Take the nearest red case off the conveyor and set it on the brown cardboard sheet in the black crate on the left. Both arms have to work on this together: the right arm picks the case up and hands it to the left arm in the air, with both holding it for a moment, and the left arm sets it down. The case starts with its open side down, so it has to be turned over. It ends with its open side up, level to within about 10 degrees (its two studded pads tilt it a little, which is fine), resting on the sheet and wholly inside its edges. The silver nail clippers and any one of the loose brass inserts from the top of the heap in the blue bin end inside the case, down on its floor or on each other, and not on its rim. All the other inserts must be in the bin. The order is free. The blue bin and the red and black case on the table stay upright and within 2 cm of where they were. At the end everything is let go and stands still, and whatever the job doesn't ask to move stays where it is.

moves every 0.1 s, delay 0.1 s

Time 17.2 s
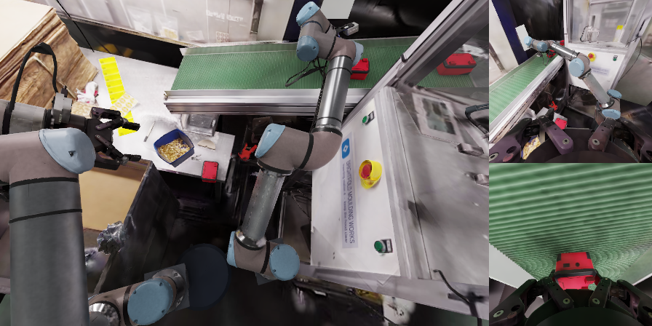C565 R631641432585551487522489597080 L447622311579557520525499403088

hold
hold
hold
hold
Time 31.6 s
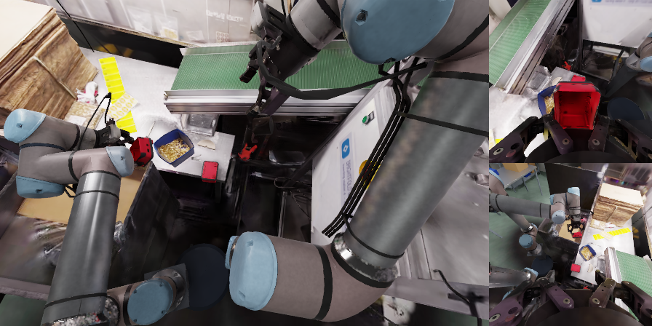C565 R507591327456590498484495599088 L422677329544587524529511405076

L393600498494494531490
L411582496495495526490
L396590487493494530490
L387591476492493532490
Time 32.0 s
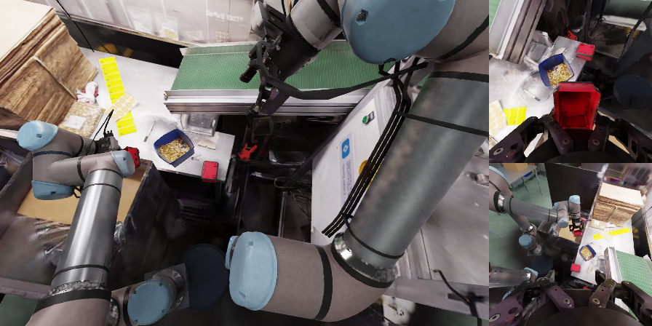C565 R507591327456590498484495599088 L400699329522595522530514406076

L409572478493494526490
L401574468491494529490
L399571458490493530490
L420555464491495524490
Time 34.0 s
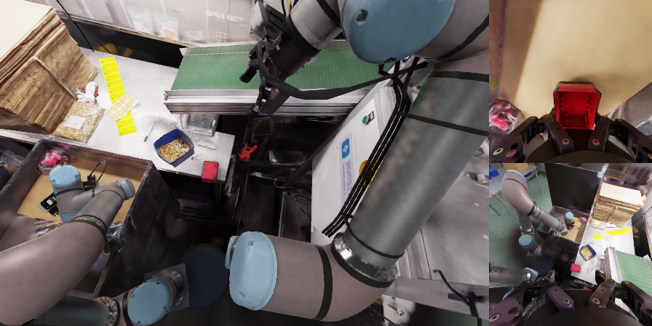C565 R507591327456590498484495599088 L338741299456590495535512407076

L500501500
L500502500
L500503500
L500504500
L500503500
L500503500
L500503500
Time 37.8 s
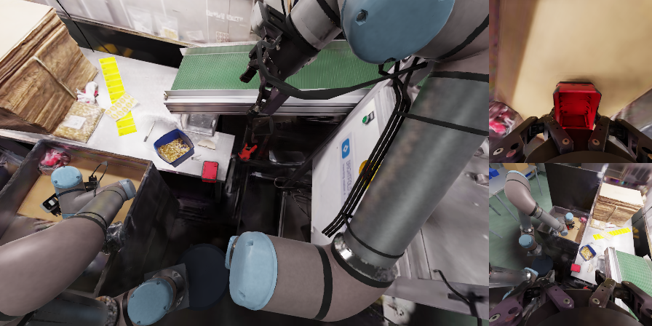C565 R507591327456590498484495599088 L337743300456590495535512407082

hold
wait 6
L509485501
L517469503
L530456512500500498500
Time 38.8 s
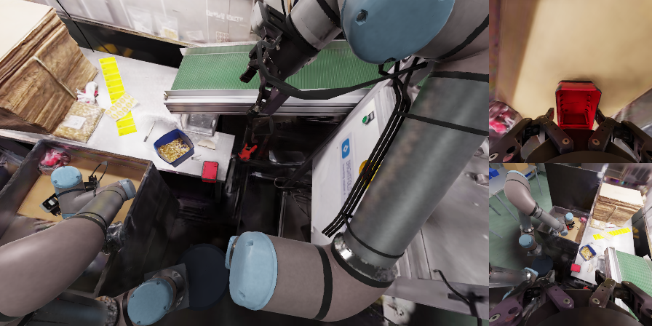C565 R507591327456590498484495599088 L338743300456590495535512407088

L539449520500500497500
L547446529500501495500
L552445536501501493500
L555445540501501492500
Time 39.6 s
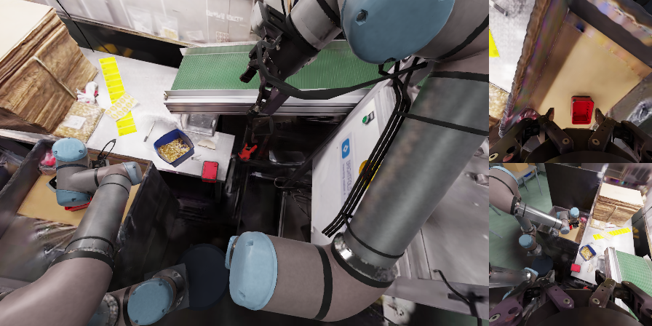C565 R507591327456590498484495599088 L359719314465594497535510407088

L530471522500501496490
L517483512500501498460
L509491506500500499460
L505496503500500499468
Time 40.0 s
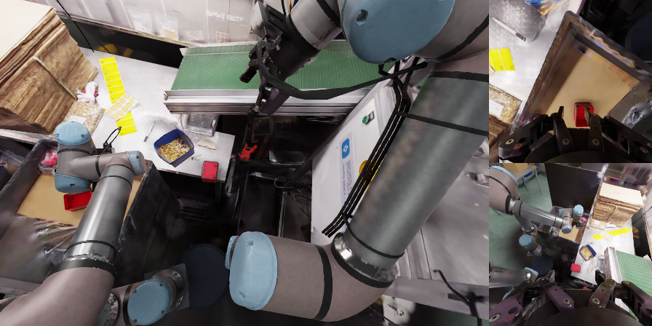C565 R507591327456590498484495599088 L368711321469595497535508407049

L502498502500500500469
L501499501500500500476
L500499500500500500489
hold
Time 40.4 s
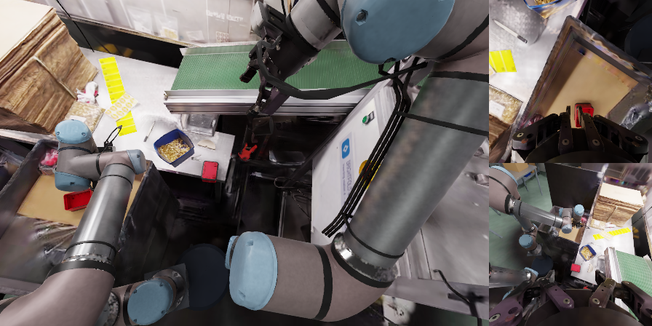C565 R507591327456590498484495599088 L369710322469595497535508407017

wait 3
L513504516501500497500
L550511555503502491500
L602521601504503482500
L596520593503503484500
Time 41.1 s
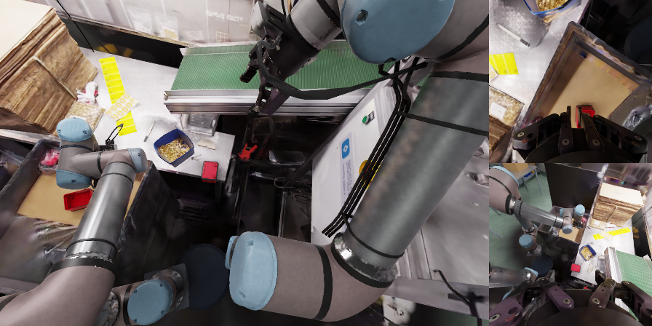C565 R507591327456590498484495599088 L372710326472596498534508406017

L578516572502502487500
L607521583500502483500
L584516562500502487500
L615522575499502483500
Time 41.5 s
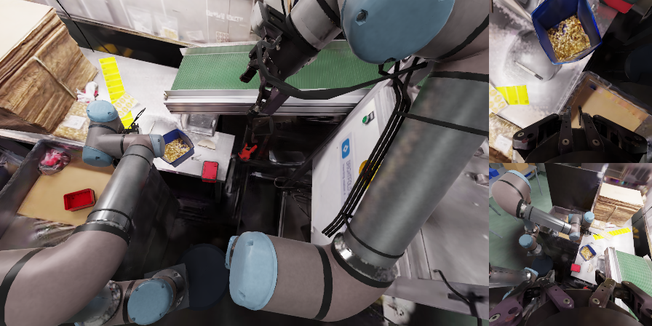C565 R507591327456590498484495599088 L395714348485599501533506406017

L590517556499502487500
L587517549498502488500
L561512532498501492500
L540509520498501495500
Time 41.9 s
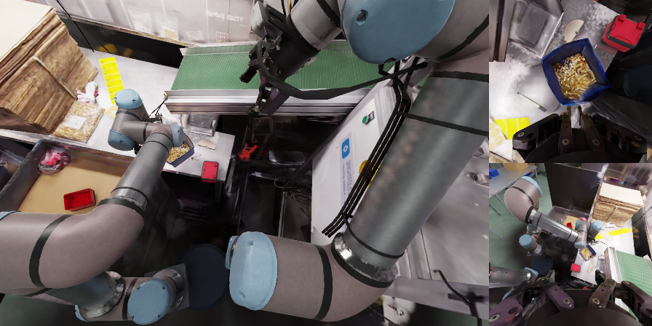C565 R507591327456590498484495599088 L417718363497600501532502405017

L523506511
L512504505
L506503503
L503502501
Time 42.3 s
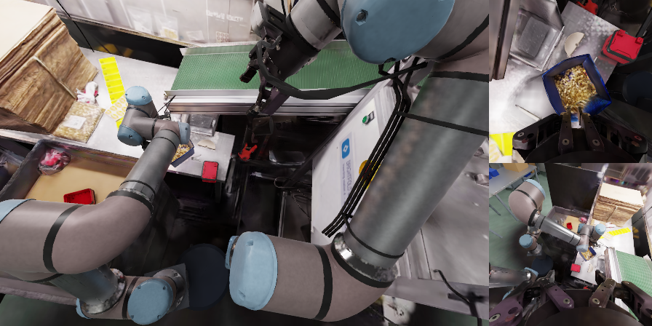C565 R507591327456590498484495599088 L424720367500600500532500405017

L502502500
L500501500
hold
hold
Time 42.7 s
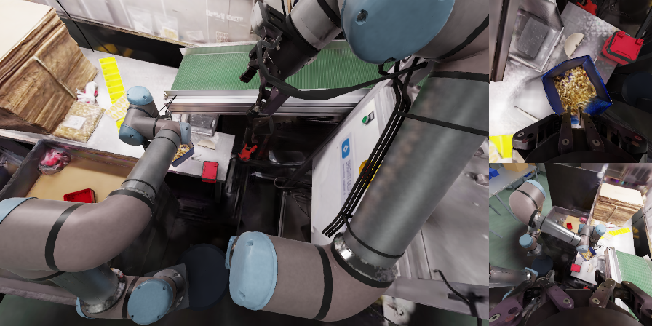C565 R507591327456590498484495599088 L425720367500600499532499405017

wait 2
L500520500
L501558498
L502577495501501500500
L502569495
L502549495
L501528497
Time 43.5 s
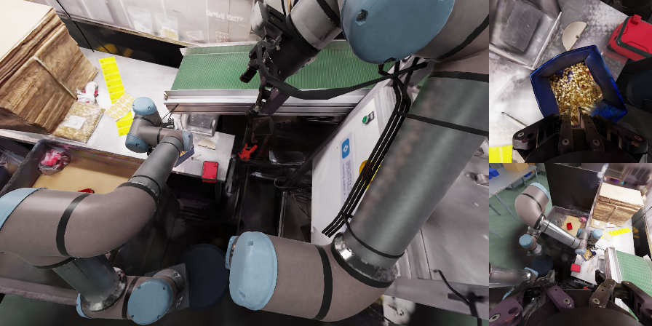C565 R507591327456590498484495599088 L425735366500600500531500405017

L501514498
L501507499
L501504499
L501502499
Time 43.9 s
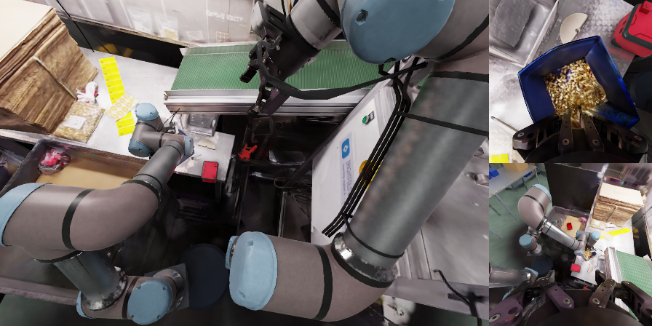C565 R507591327456590498484495599088 L425740366500600500531500405017

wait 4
L499499500
L499500500
hold
L499501500
hold
L500502500
L500502501
L500503501
L500503501
L500503500
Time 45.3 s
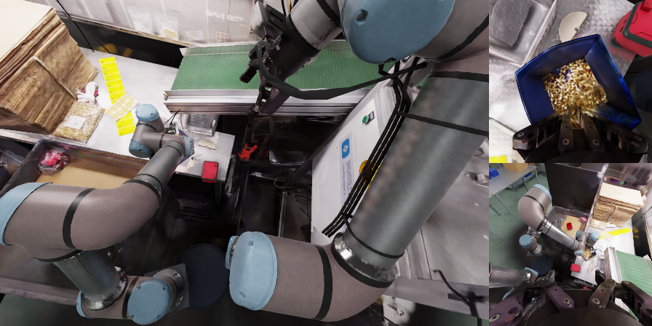C565 R507591327456590498484495599088 L426740366500600500531500405017

L500502500
L500502500
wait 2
L500502500499500500483
L500501500499500500483
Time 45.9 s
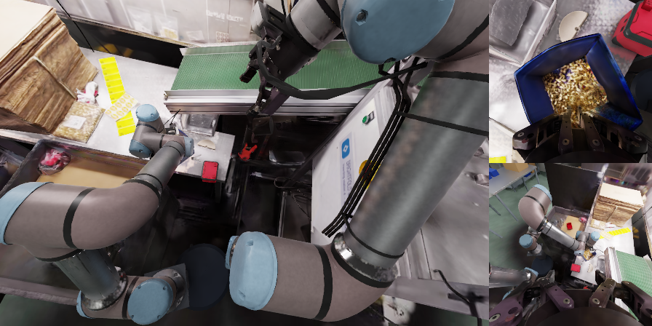C565 R507591327456590498484495599088 L426741366500600500531500405017

L500501500500500500483
hold
L500499501500500500492
hold
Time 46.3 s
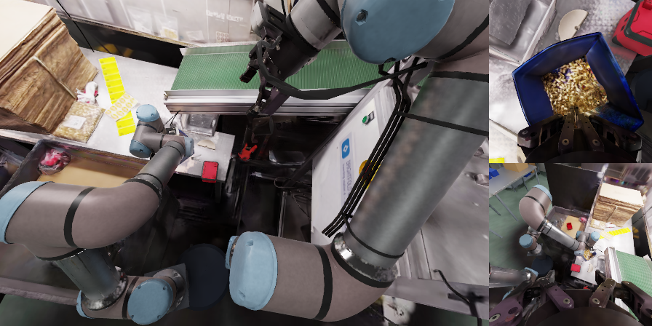C565 R507591327456590498484495599088 L426741366500600500531500405004

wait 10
L500481500
L500461500
L498442498
L495429497
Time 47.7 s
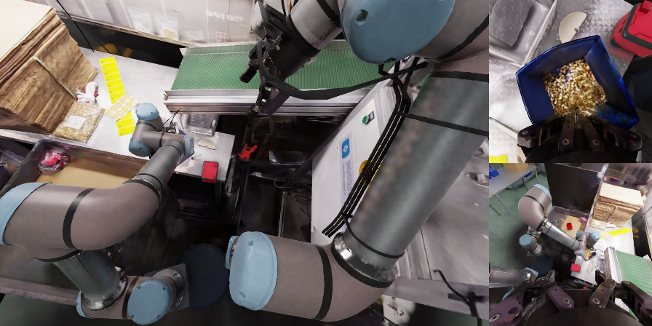C565 R507591327456590498484495599088 L426738366500600499531499405004

L482428485
L469429475
L457433465
L448435458
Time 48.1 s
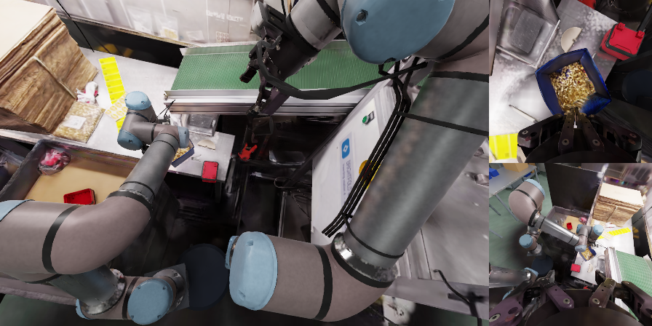C565 R507591327456590498484495599088 L421720362500600499531499405004

L458451466
L471467475
L483481485
L492490492
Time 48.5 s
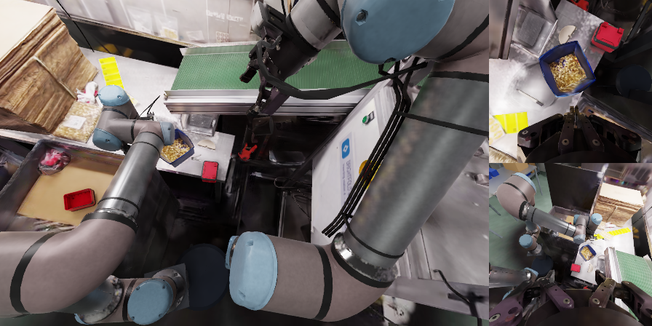C565 R507591327456590498484495599088 L412709355500600499531499405004

L496495496
L498497498
L499499499
L500500499
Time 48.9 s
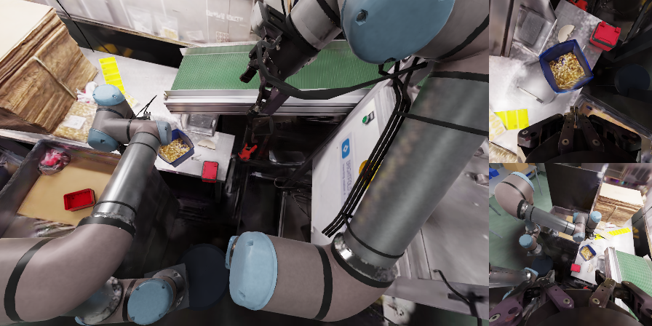C565 R507591327456590498484495599088 L410707353500600499531500405004

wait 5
L490503497
L463513485500499500497
L424527465
L386541439500498500497
L400537444
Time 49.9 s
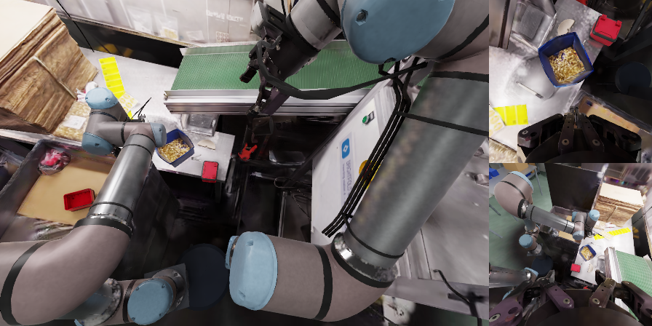C565 R507591327456590498484495599088 L402710350500600500531500405004

L384545422500498500497
L415534438
L404540417500498500497
L429530435
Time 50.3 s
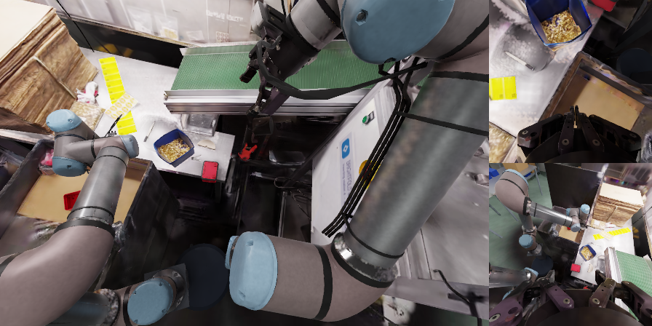C565 R507591327456590498484495599088 L374720332500600500533500406004

L423535418
L427535413499498500497
L438531421
L456523440
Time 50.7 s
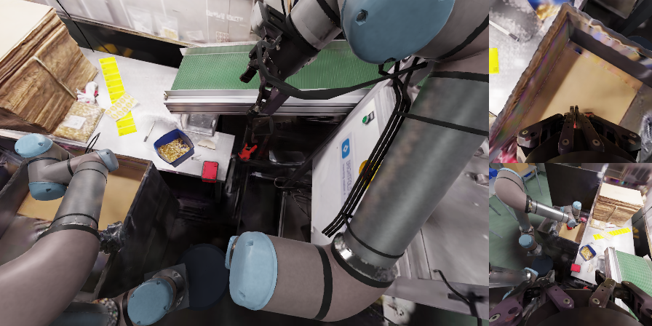C565 R507591327456590498484495599088 L358727315500600500534500406004

L474515462
L486508479
L493505489
L497503495
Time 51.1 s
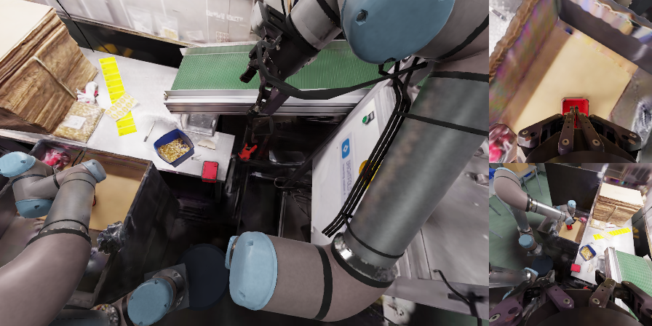C565 R507591327456590498484495599088 L350731304500600500535500406004

L498502497
L499501498
hold
hold
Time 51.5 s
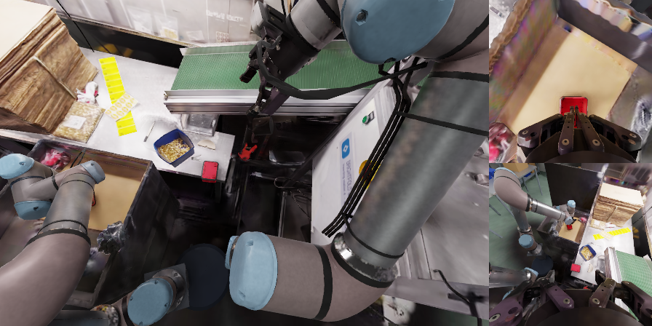C565 R507591327456590498484495599088 L349732303500600500535500406004

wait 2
L500513501
L500536502
L499548501
L499542501
L500530501
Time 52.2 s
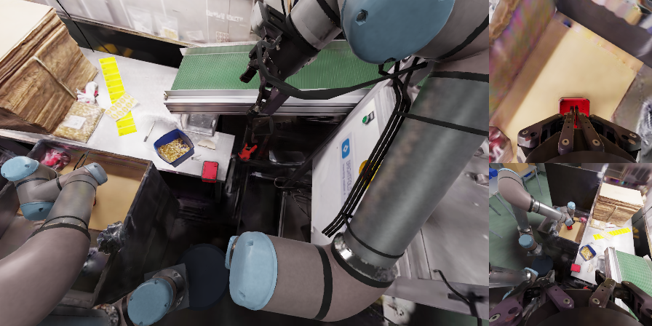C565 R507591327456590498484495599088 L349740303500600499535499406004

L500517500
L500509500
L500504500
hold
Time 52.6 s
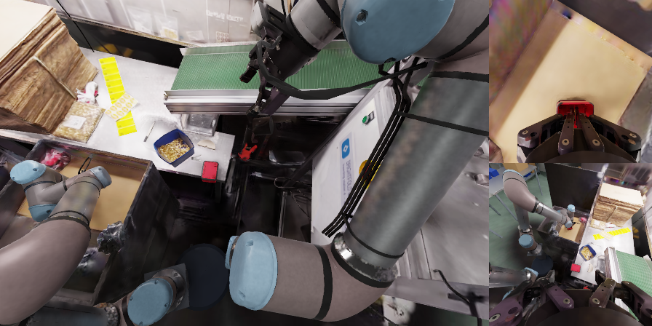C565 R507591327456590498484495599088 L349744303500600499535499406004

hold
hold
hold
hold
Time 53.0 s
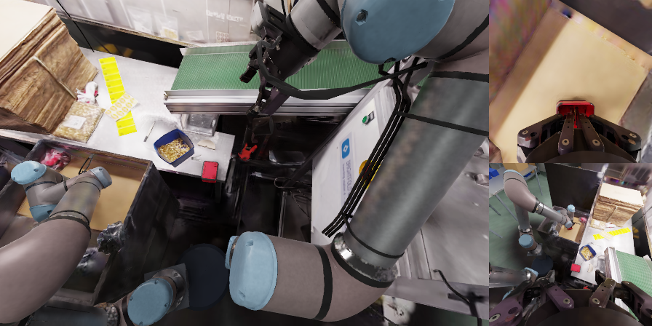C565 R507591327456590498484495599088 L349744303500600499535499406004

L500499500500500500514
L500499500500500500511
L500499500500500500511
L500499500500500500511
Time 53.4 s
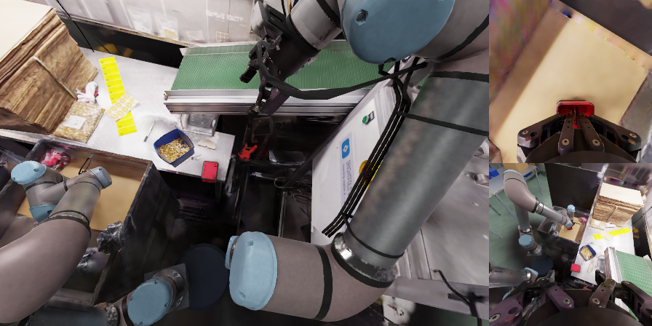C565 R507591327456590498484495599088 L349744303500600499535499406007

hold
hold
hold
hold
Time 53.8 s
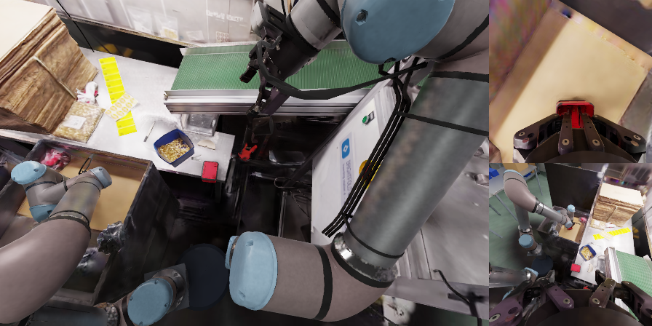C565 R507591327456590498484495599088 L349744303500600499535499406015

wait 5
L500483501
L500465500
L509451505500501501500
L519443509
L534443516500503503500
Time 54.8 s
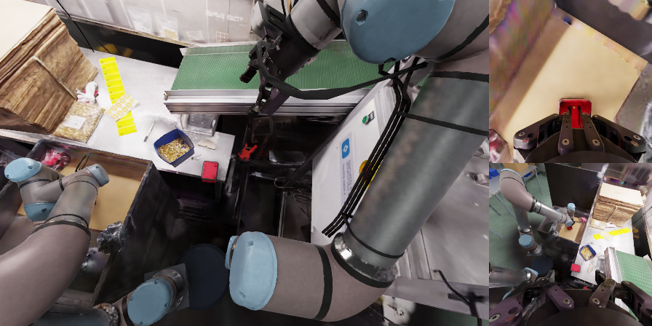C565 R507591327456590498484495599088 L350736304500600499535500406015

L546444522500504504500
L555446526499506505500
L560447528499506506500
L563449528499506506500
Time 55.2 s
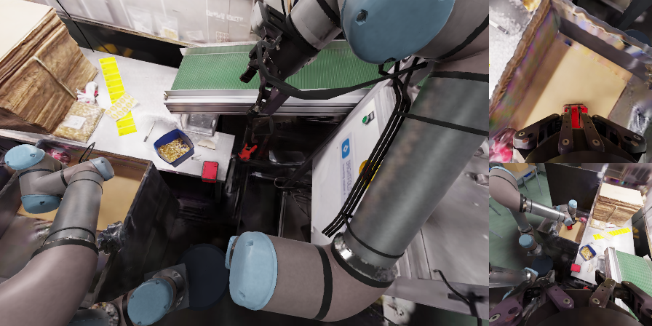C565 R507591327456590498484495599088 L361722309496600499531501405015

L564449529499506506500
L564449530499506506531
L565448530499506506531
L565448530499506506531
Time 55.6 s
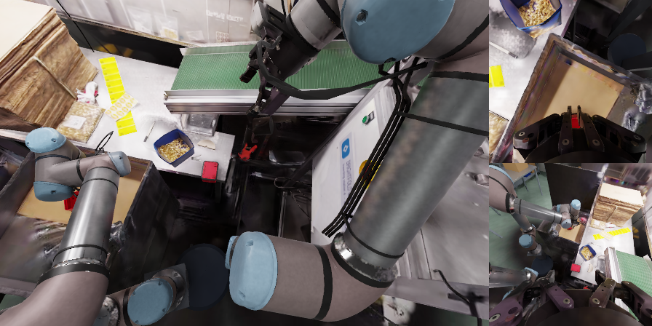C565 R507591327456590498484495599088 L374711316492600499527501404015

L565448530499506506531
L549461523499505505521
L534473515500504503507
L519485508
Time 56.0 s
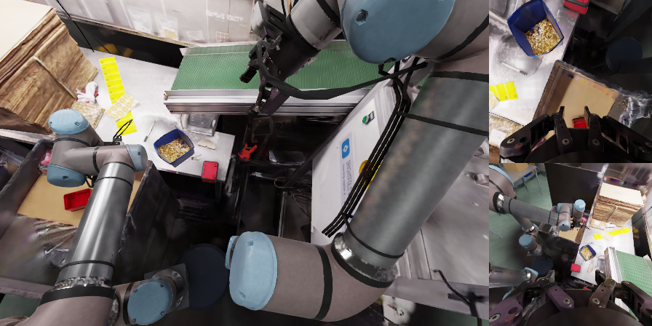C565 R507591327456590498484495599088 L390699323486599498521501402046

L510493504
L504497502
L502499501
hold
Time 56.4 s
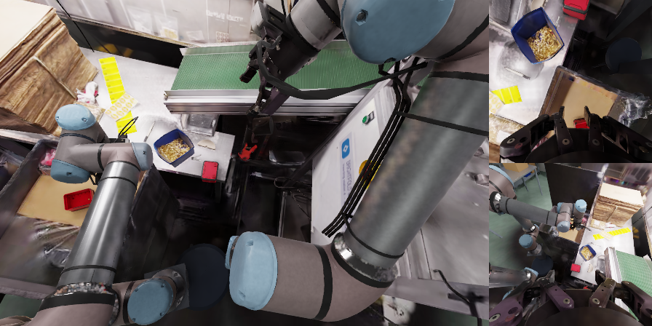C565 R507591327456590498484495599088 L392697324486599499520502402046

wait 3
L506503506499500501500
L523509523498502503500
L551518547496506505500
L586530571495509509500
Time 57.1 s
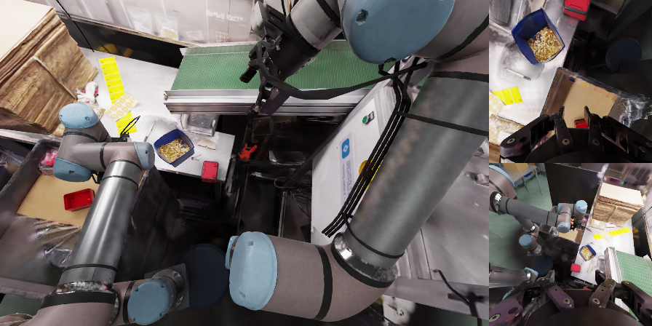C565 R507591327456590498484495599088 L394697327485599499520502402046

L577526562496508508500
L605535571496511510500
L581527551497508508500
L609536557498511510500
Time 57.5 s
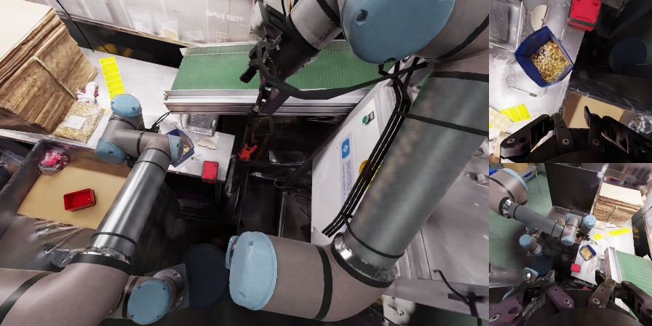C565 R507591327456590498484495599088 L413704343478597496512499401046

L632543556499513512500
L611536544500511510500
L624540539501512511500
L619538530502511511500
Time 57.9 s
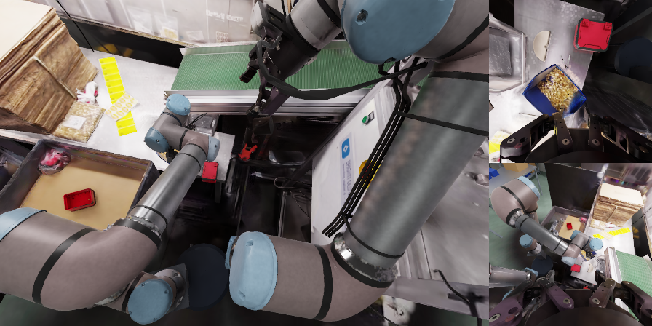C565 R507591327456590498484495599088 L440712356469595497503498400046

L602533522502509509500
L574524514501507506500
L546516507501504504500
L524509503500502502500
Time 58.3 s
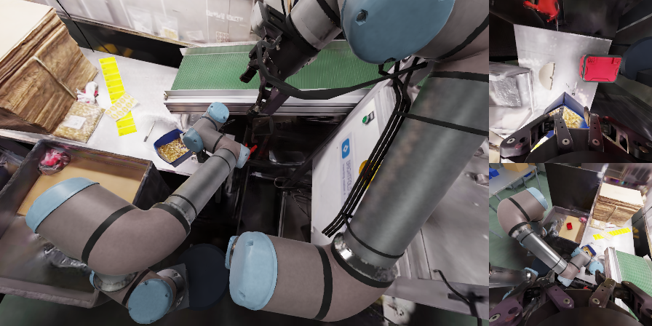C565 R507591327456590498484495599088 L464720362462593502495500400046

L512505501
L505503500
L502502500
hold
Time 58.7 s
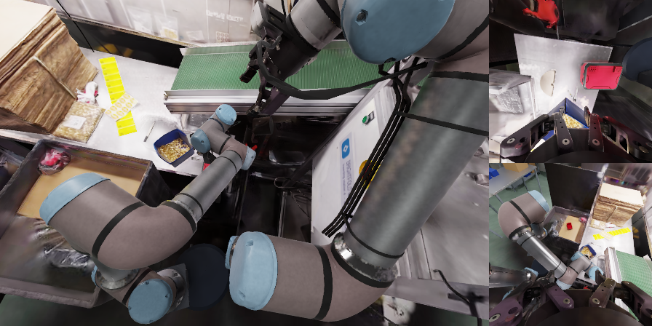C565 R507591327456590498484495599088 L469721363461592502494500400046

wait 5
L497515502
L490548504500501498500
L482580504500502497500
L479588502500502496500
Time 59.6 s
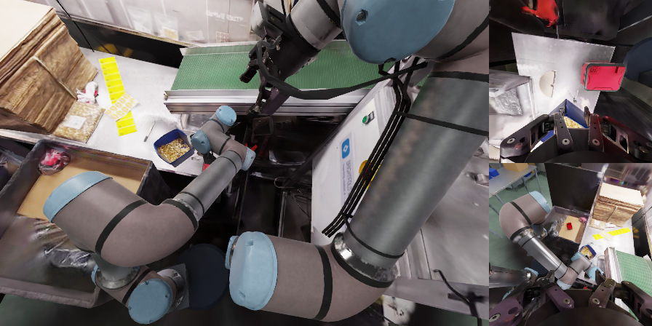C565 R507591327456590498484495599088 L468725363461592502494500400046

L483571500500502497500
L488547498
L493526498
L497513498
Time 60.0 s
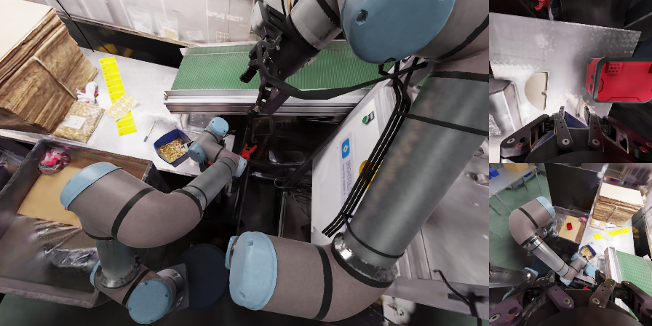C565 R507591327456590498484495599088 L464744364464593503492500400046

L499506499
L500503499
hold
hold
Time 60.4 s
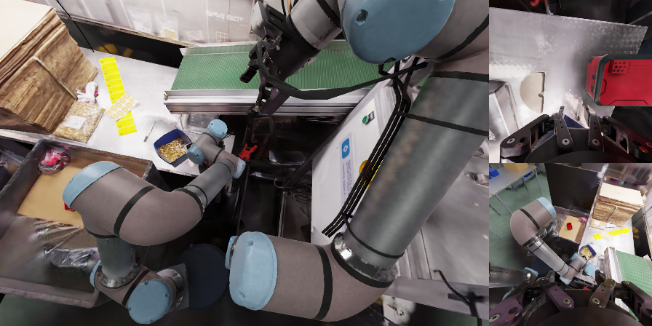C565 R507591327456590498484495599088 L463745363464593503492500400046

hold
hold
hold
L500499500500500500460
L500499500500500500460
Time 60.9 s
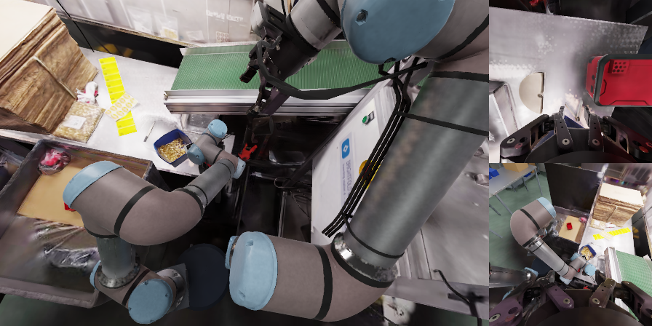C565 R507591327456590498484495599088 L463745363464593503492500400046

L500499500500500500460
hold
L500499501500500500464
L500499501500500500478
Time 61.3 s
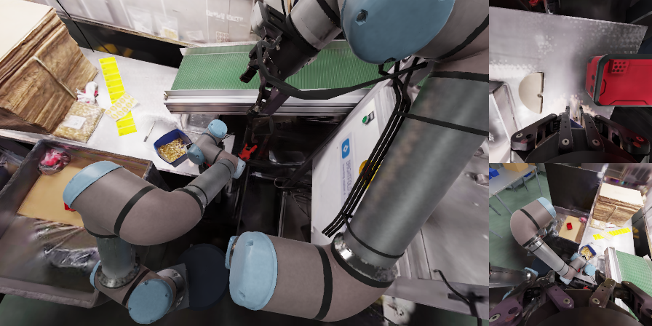C565 R507591327456590498484495599088 L463745363464593503492500400013

L500499501500500500488
L500500501500500500488
L500500501500500500488
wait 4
L507483499
L514464498
L521446497
